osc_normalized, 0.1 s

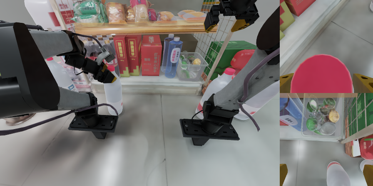R 275 -290 450, 51 1 -86, 2 -100 0, 94. L 185 187 275, 42 -61 -67, -82 -57 0, 64. Camera -246 1 549, 74 9 -67, 8 -100 -4

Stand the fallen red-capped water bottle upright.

[0.000, 0.000, 0.000, 0.000, 0.000, 0.000, -1.00, 0.000, 0.015, -0.001, -0.005, -0.005, 0.003, 0.45]
